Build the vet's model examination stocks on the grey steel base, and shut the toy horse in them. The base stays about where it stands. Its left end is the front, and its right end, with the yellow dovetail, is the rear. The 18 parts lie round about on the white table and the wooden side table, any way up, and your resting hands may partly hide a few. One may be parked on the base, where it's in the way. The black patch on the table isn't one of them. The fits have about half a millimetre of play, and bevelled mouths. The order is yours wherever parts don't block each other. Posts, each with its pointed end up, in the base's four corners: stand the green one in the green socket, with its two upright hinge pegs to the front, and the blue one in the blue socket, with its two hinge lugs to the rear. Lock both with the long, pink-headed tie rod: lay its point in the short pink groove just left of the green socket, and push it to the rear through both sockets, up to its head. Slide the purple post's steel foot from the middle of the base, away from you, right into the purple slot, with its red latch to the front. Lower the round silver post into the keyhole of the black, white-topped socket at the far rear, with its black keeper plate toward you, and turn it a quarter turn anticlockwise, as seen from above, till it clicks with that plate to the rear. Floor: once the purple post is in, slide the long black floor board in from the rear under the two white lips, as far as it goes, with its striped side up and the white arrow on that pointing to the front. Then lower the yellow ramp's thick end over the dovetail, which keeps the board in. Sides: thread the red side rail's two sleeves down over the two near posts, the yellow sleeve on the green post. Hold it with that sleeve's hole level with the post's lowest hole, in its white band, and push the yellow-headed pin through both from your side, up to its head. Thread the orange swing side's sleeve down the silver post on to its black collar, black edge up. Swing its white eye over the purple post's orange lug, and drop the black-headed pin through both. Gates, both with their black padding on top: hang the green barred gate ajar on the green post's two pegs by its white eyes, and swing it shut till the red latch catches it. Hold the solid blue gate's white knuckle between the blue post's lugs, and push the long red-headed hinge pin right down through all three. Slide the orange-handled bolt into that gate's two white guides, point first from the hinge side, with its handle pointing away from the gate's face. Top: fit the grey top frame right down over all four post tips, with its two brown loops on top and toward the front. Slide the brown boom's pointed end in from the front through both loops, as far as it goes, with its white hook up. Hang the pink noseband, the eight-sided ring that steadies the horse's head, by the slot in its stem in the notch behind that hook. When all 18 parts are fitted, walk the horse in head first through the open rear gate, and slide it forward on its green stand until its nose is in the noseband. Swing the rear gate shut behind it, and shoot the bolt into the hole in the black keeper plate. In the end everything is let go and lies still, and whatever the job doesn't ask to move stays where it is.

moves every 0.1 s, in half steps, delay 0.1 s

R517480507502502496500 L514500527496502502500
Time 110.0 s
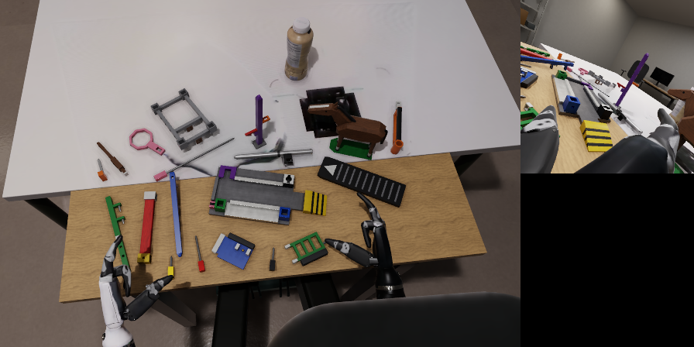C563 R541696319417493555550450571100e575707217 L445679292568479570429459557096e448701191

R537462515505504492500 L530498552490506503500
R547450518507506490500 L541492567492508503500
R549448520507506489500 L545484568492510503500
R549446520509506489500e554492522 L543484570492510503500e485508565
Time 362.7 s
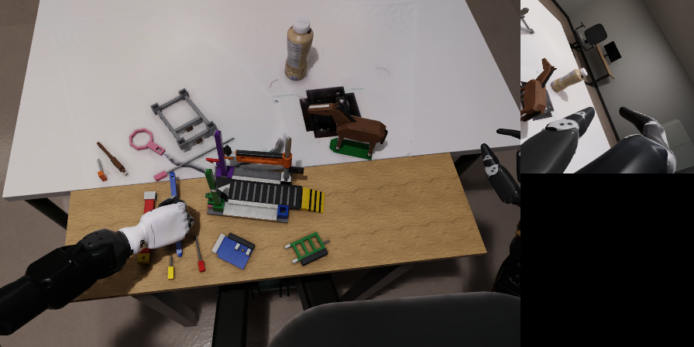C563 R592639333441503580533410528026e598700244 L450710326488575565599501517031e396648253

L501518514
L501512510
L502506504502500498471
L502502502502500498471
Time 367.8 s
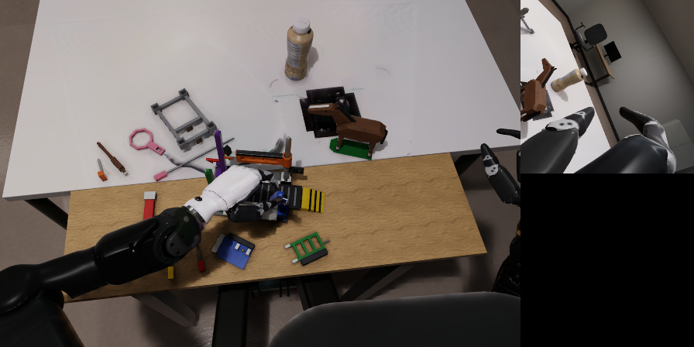C563 R592639333441503580533410528026e598700244 L508674321581558492526477594010e412652273

L526530524472486496493
L516528525482488501493
L511522519486490499493
L509522513488492499493e517482519
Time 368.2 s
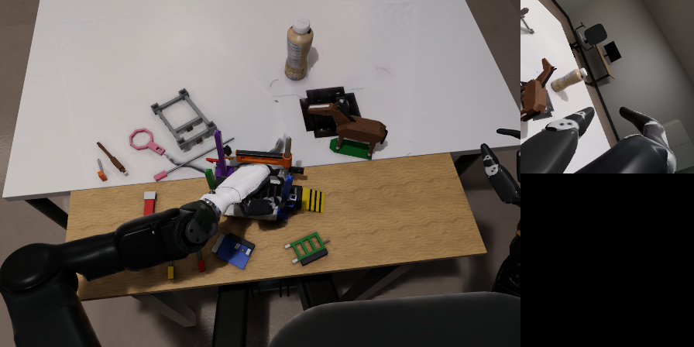C563 R592639333441503580533410528026e598700244 L510680325582556491517492598010e417649278

L505520510490494499493e513482517
L505514508492496499493
L504510506494496498493
L504512504494496498493
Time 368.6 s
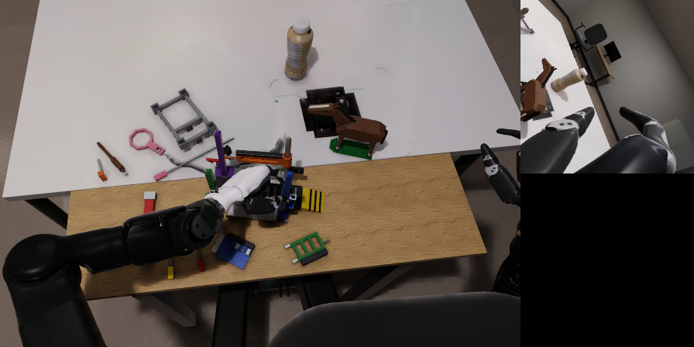C563 R592639333441503580533410528026e598700244 L511682326583555490514497599010e419647280

L504514506492494497493e511478515
L504514506492494497493e513472519
L504504504
L506496502
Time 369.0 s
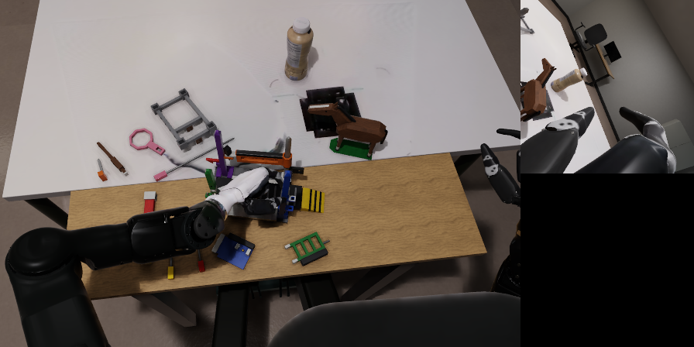C563 R592639333441503580533410528026e598700244 L510685327584554490510502599010e420645282

L506498500
L504498500
L504498500
hold
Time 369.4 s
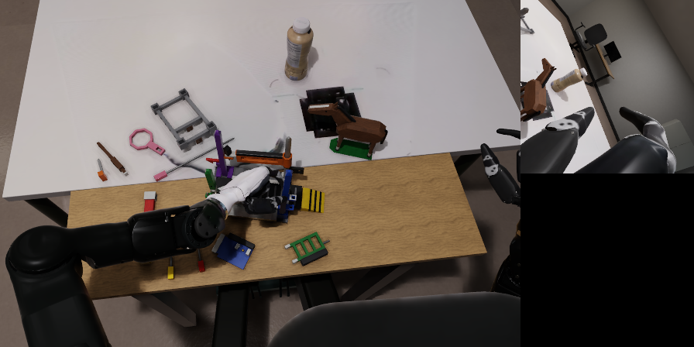C563 R592639333441503580533410528026e598700244 L511685327584554490510502599010e420644282

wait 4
L500496504502504498493
L500490506504506498493
L496492506504504498493e501470510
L498500504e505470512
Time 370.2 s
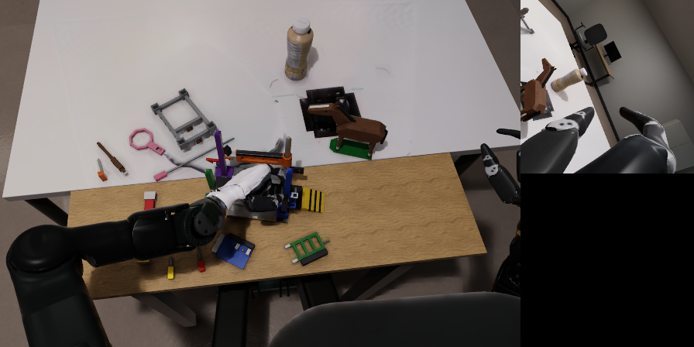C563 R592639333441503580533410528026e598700244 L512684327585551488514500599010e421643283

L496508504
L498510504
L498512500
L498508500e506488506
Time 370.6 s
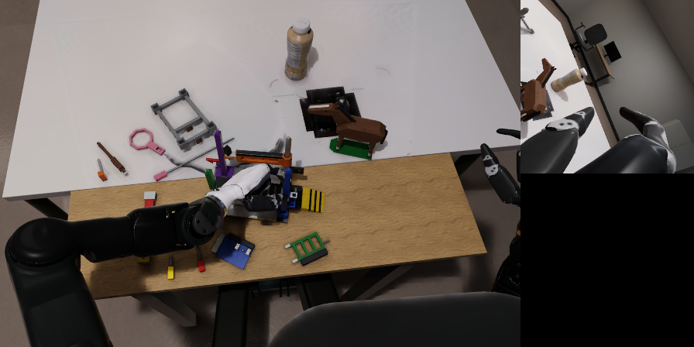C563 R592639333441503580533410528026e598700244 L511686328585552489513499599010e421640284

L498506498e506486506
hold
hold
hold
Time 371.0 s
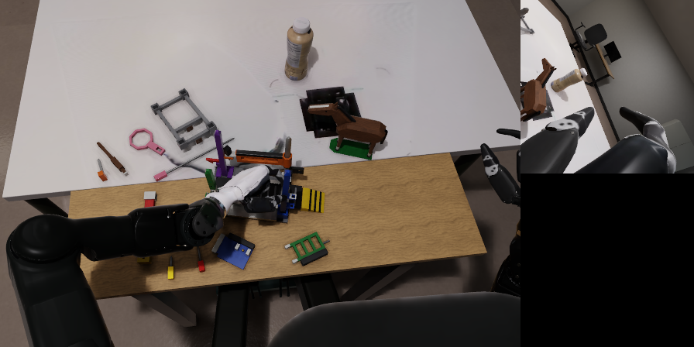C563 R592639333441503580533410528026e598700244 L511686328584552489513499599010e422639285

hold
L502500500498502500493
hold
L500502500
L500504500e507484509
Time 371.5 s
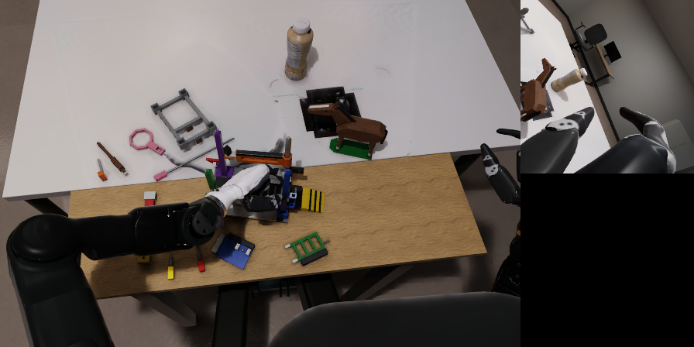C563 R592639333441503580533410528026e598700244 L511686328585552488514500599010e422638285

L500506498e509484509
L502506500
L502504502
L500506502
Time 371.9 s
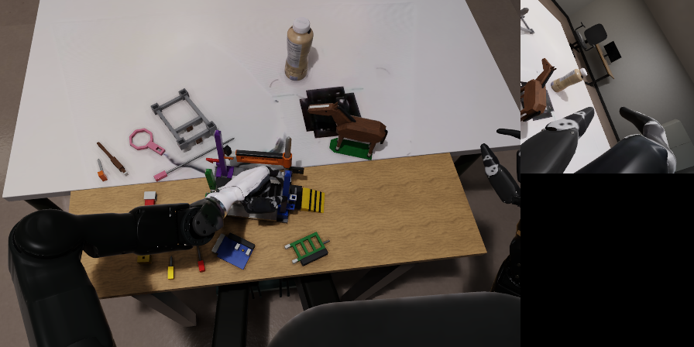C563 R592639333441503580533410528026e598700244 L511687328584552488514500599010e423637286

L500500500
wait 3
L498502500
L498500500
L498504500
L498508500
L498512500e508494505
L498516500e510496507
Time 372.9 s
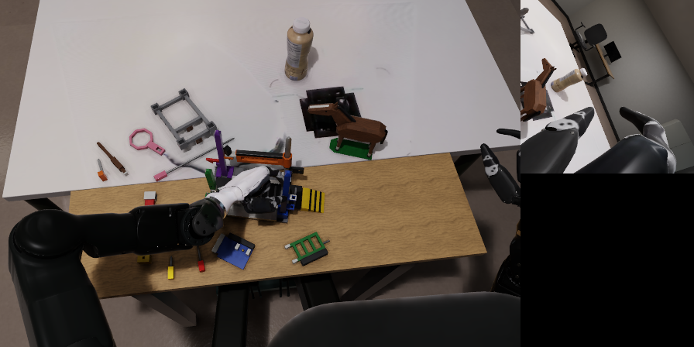C563 R592639333441503580533410528027e598700244 L511687328585551488514500599010e423637286

L500520500
L500522500
L498520500
L500500500500500500493
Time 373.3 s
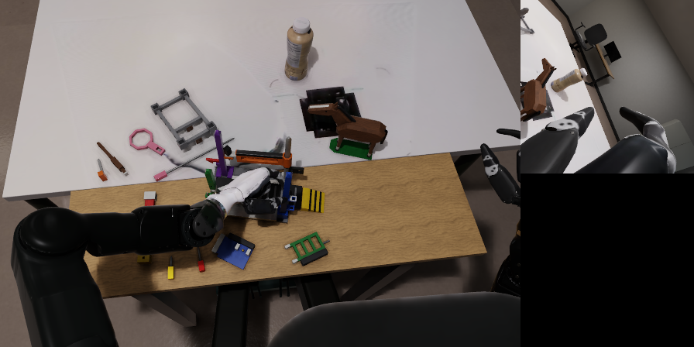C563 R592639333441503580533410528027e598700244 L511689328585551488515500599010e424637286

L500500500
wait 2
L496502500
L496500498498498504493
L496504500
L496508500
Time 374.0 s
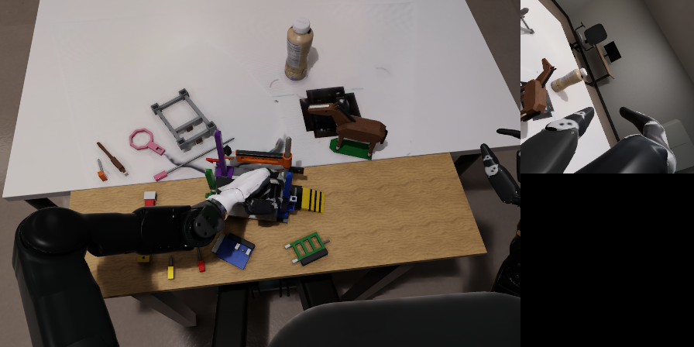C563 R592639333441503580533410528027e598700244 L511689328585552488514500599010e425637287

L496514500
L498516498
L496518500
L496518500
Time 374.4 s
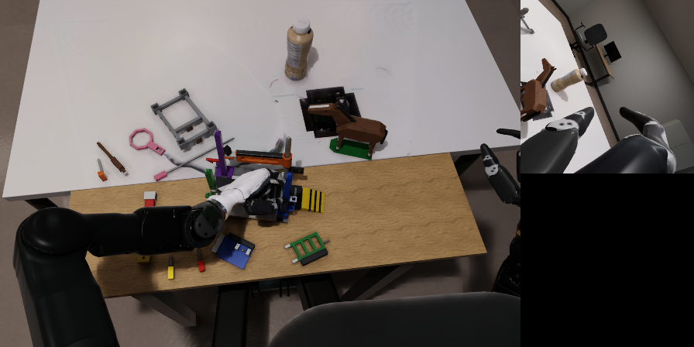C563 R592639333441503580533410528027e598700244 L511690328585551488514500599010e425638287

L496518500
L496518500
L500500500500500500493
L500500500
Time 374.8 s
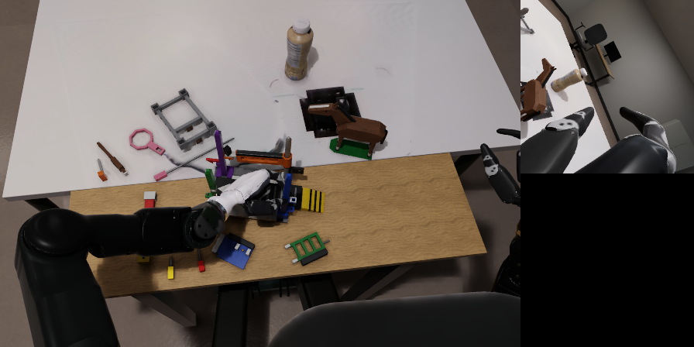C563 R592639333441503580533410528027e598700244 L511691328585551488514500599010e425638287

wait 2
L496502498
L494500496498500504493
L494504498
L496508500
L496510500
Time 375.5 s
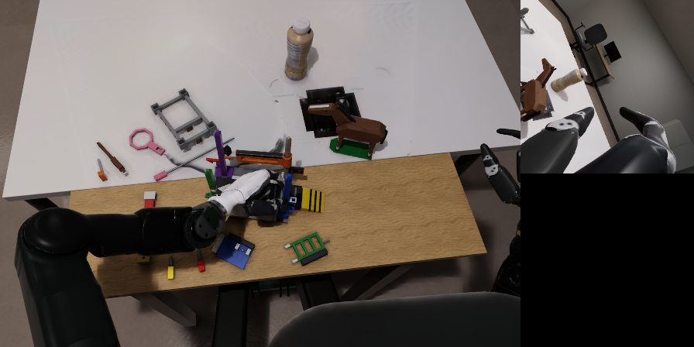C563 R592639333441503580533410528027e598700244 L511691328585552488514500599010e425638287

L498512498
L496514498
L496516500
L496514500
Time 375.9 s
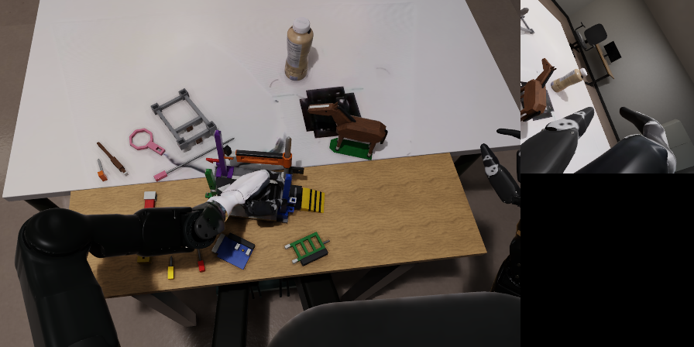C563 R592639333441503580533410528027e598700244 L511692328585552488513500599010e425639287

L496510498
L496508498
L496508500
L496508500
L496506500
L496506500
L498504498
L498504498
L498504498
L498504498
L498504498500500500525
L500504498500502500525
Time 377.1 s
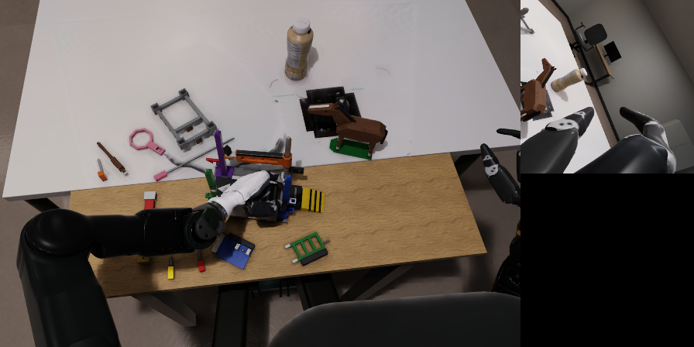C563 R592639333441503580533410528027e598700244 L511693327584553488514501599018e425639286

L500504498500500500516
L506488504502500498505
L506486504
L504488504
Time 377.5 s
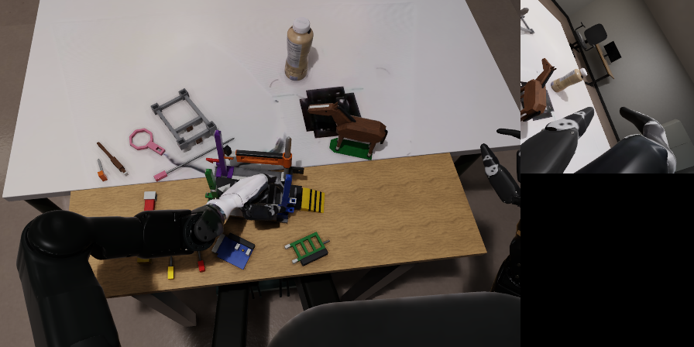C563 R592639333441503580533410528027e598700244 L510694327584553488514501599026e425639286

L502494502
L502480500
L500468500
L498458502
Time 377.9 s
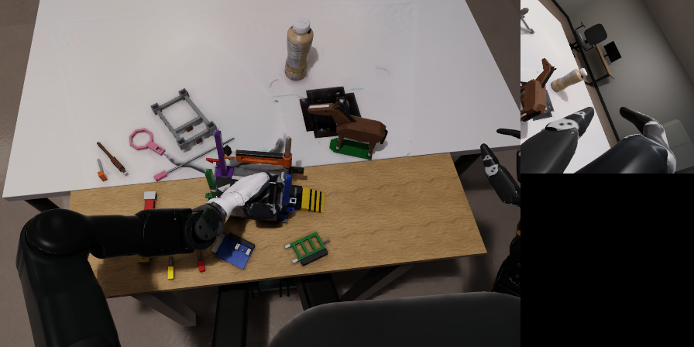C563 R592639333441503580533410528027e598700244 L511691327584553487514501599026e425638287

L494458504
L496474502
L498488502
hold
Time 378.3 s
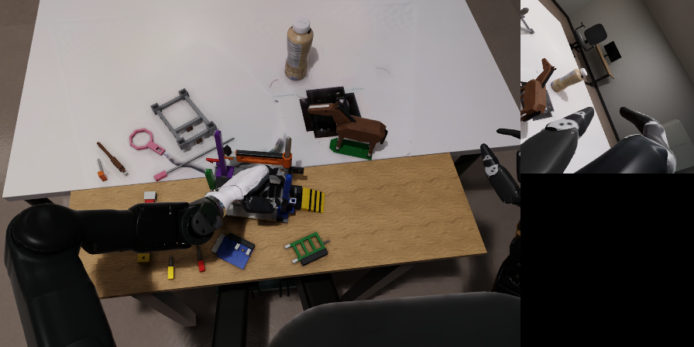C563 R592639333441503580533410528027e598700244 L510686328584553488514500599026e423633287

hold
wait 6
L506462494502508494540
L515422489505516490540
L515394485507522489539
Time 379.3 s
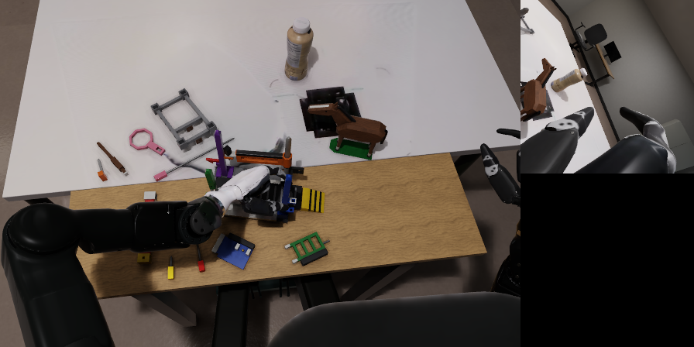C563 R592639333441503580533410528027e598700244 L512678325584550482521500598067e422629286

L512390479509524489524
L499402462509526493511
L488412447508528499500
L475444440508526505500
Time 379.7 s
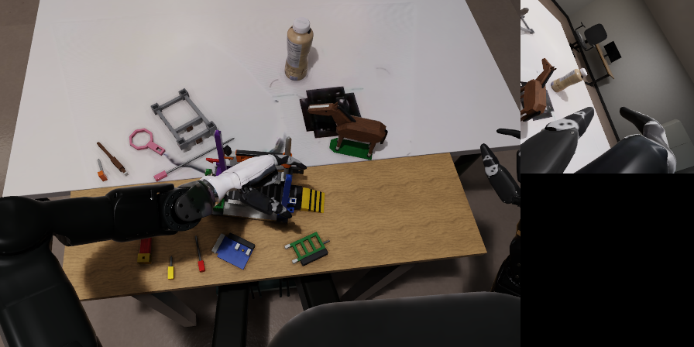C563 R592639333441503580533410528027e598700244 L511661316581549468539496592082e417620283

L466470441508524507500e458476467
L470490451504518506500e466492471
L464516469506512506500
L458540477511512511500
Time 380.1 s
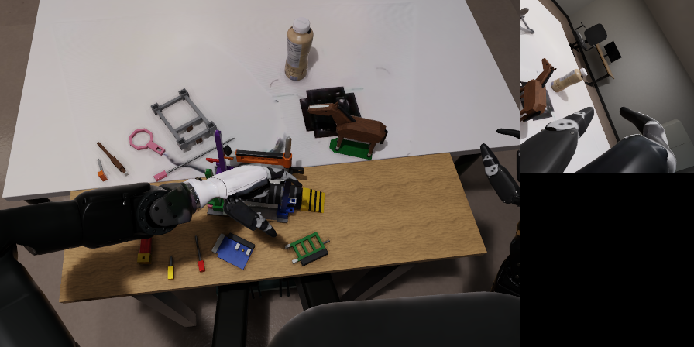C563 R592639333441503580533410528027e598700244 L505661308573556461551493586083e411616278

L461544483507508511500
L465550491503504510500
L466560497505504510500
L466562499505504510500
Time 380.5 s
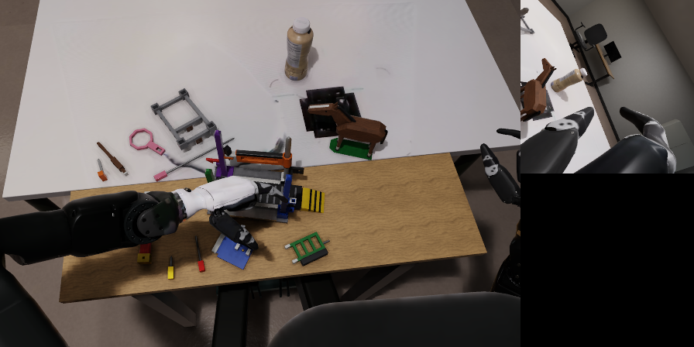C563 R592639333441503580533410528027e598700244 L498671306566564461556493583083e408619276

L468564499503502512500
L468568499503500514500e489536491
L470564500503500514500e491536491
L468566501503496514500
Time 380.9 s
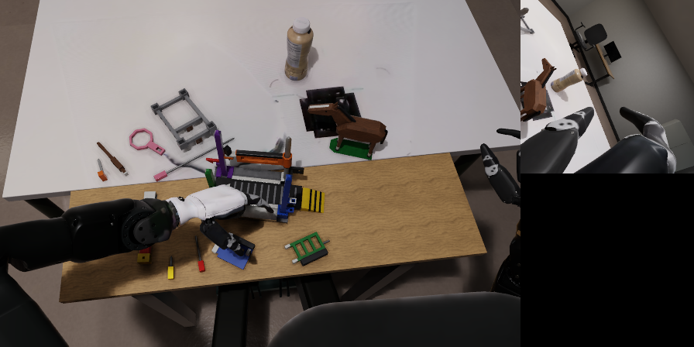C563 R592639333441503580533410528027e598700244 L493681306560570462557496582083e407623275

L468568503505494516500
L470564502505494516500
L470564502505494516495
L472562502505492516495
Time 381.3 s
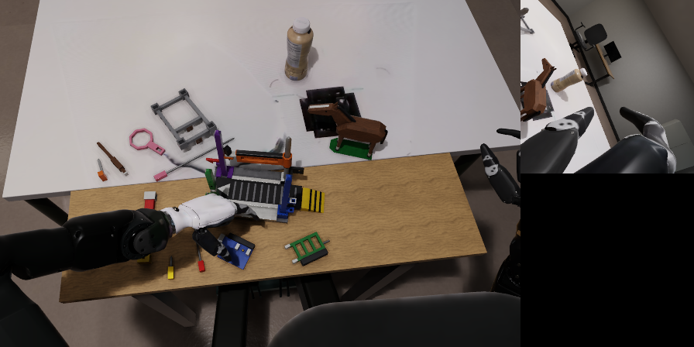C563 R592639333441503580533410528027e598700244 L485695307552579468553499585083e406628274

L476556502503492516500
L486540499501496510500
L490530499503496508500
L490528503503496508500
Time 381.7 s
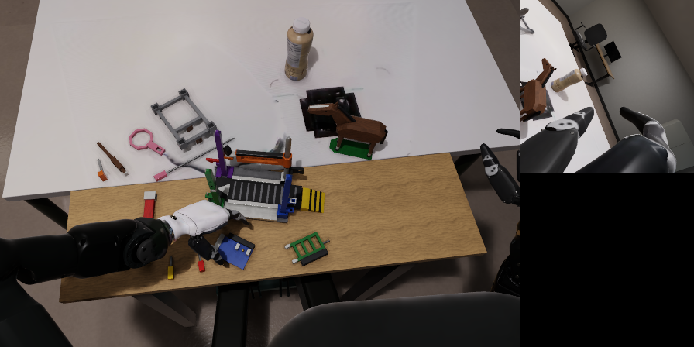C563 R592639333441503580533410528027e598700244 L482702308547584472549502587082e406630274

L490526501503496508500
L494522502504496506500
L496518500502496504500
L496516498502498504500
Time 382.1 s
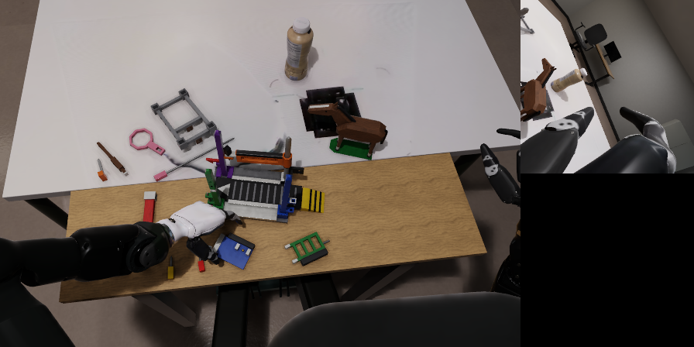C563 R592639333441503580533410528027e598700244 L479706309543587475545503589082e407632274

L496516500
L496516500502498504500
L498516500
L500510500
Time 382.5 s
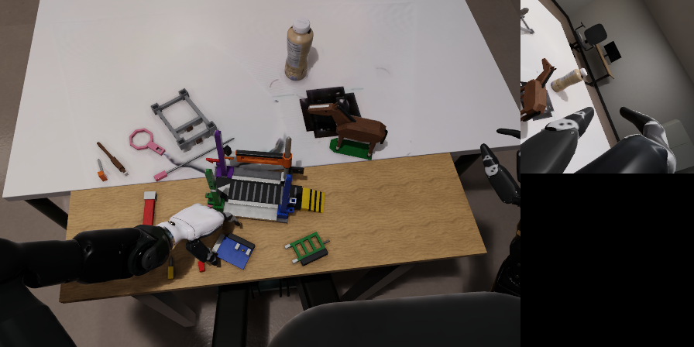C563 R592639333441503580533410528027e598700244 L478708309541588477544503590082e407632274

L504504498
hold
L504502498
L504502498
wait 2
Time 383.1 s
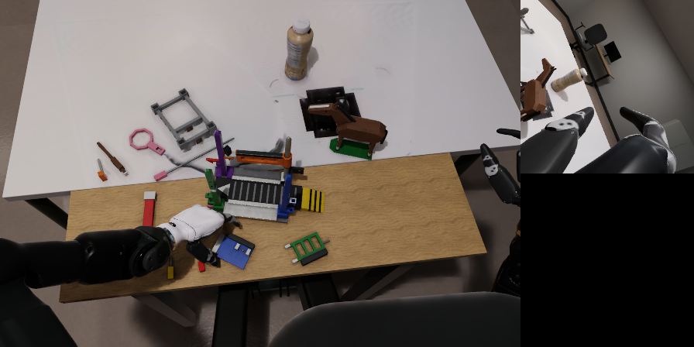C563 R592639333441503580533410528027e598700244 L479709309541588477544503590082e407633274

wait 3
L502504498
L506510496
L506514496
L506514496
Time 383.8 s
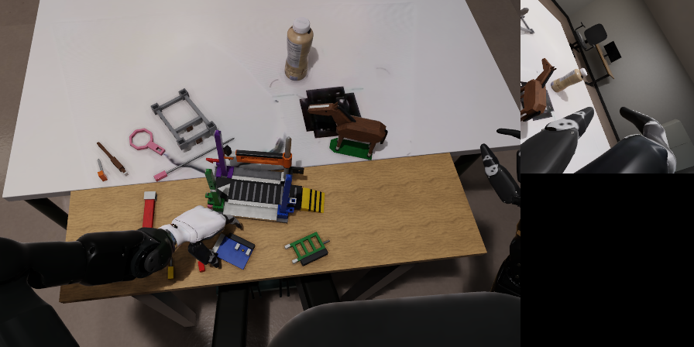C563 R592639333441503580533410528027e598700244 L480710308542588476545503589082e408634275

L504512496
L504512496
L504514496e513498511
L504514496e515498513
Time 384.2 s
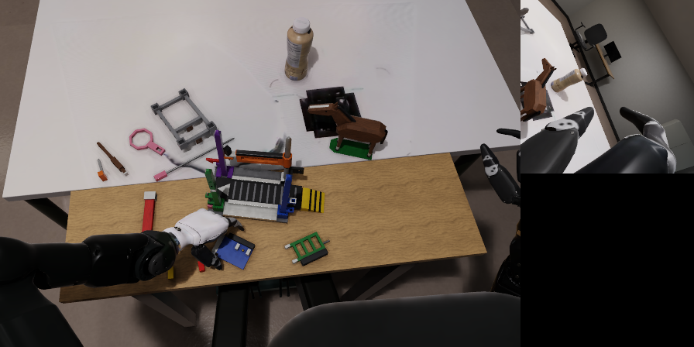C563 R592639333441503580533410528027e598700244 L481713307542588477544502590082e409636275

L506512494
L506508498
L502506500
hold
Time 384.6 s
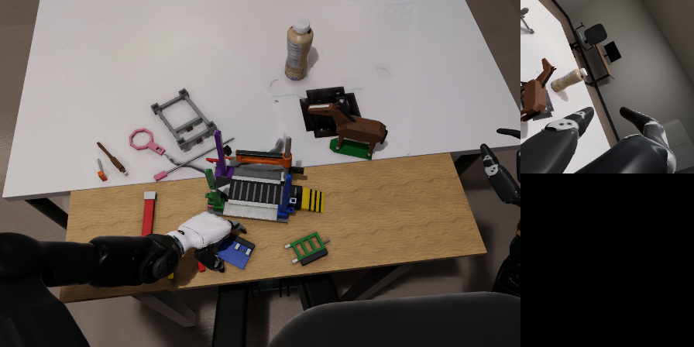C563 R592639333441503580533410528027e598700244 L482714307542588476545502589082e411636277

hold
hold
L498502502
L500504500
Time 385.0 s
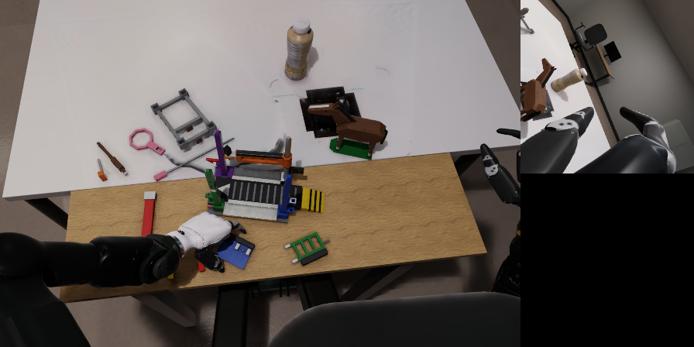C563 R592639333441503580533410528027e598700244 L482714307541588477545503589082e411636277

L500506500
L500506498
L500500500
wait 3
L500498500500500500460
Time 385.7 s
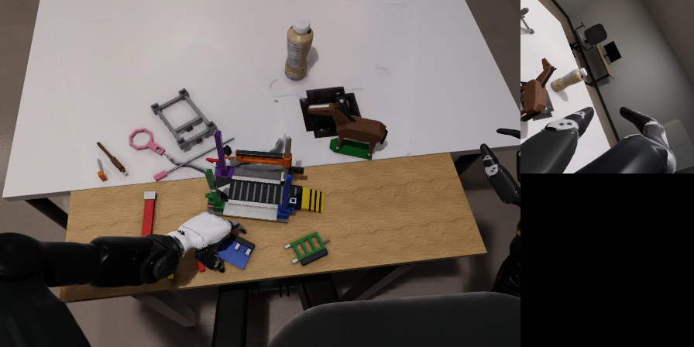C563 R592639333441503580533410528027e598700244 L482715307542588477545503589071e411637277

L500496500500500500460
L500498502500500502460
L500498500500500502460
L500478502502500500460
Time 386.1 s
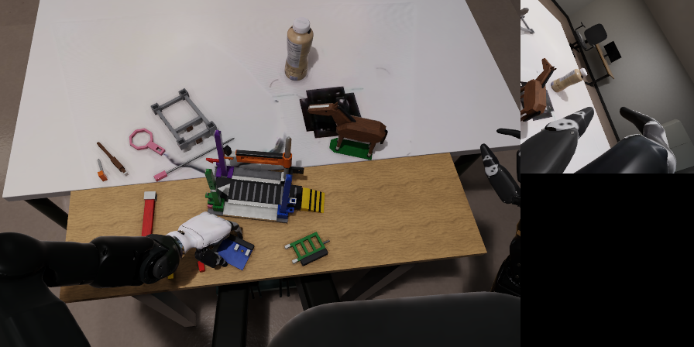C563 R592639333441503580533410528027e598700244 L482714307541588477544503590059e410636277

L500460500
L502446502
L500440506e496446502
L500460506e500460504
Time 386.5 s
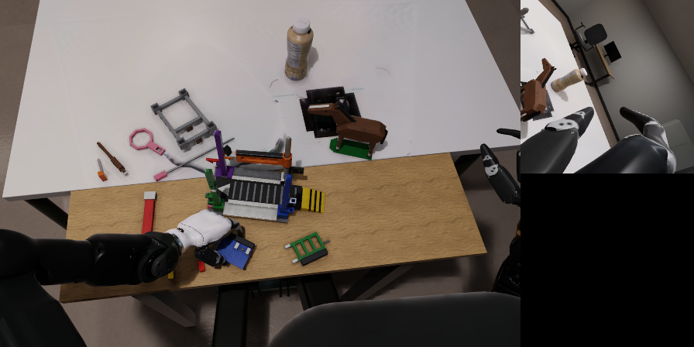C563 R592639333441503580533410528027e598700244 L482706307541588476545503589059e410631277

L500480506
L500492502
L500496500
L500496502
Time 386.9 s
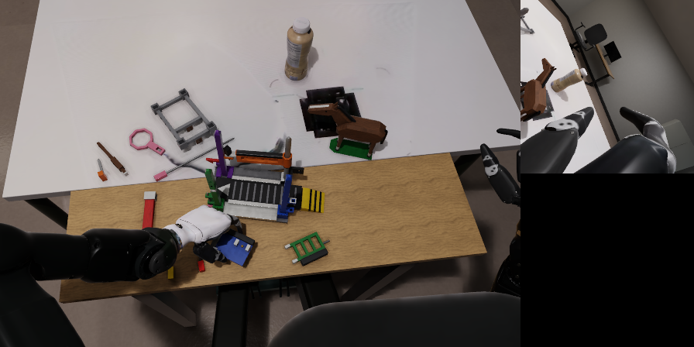C563 R592639333441503580533410528027e598700244 L482705307541588477545502589059e409628276

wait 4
L503482488507508489490
L506466476514516477490
L502460472516518475490
L500462474518516479490
L502460478521518482490
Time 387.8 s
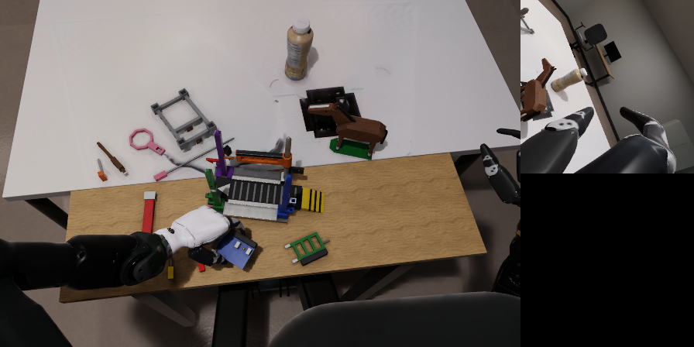C563 R592639333441503580533410528027e598700244 L484696303553583483556481581059e404627272

L504460480525518484490
L507460490527518486490
L508460495527518486490
L512460503529516488490
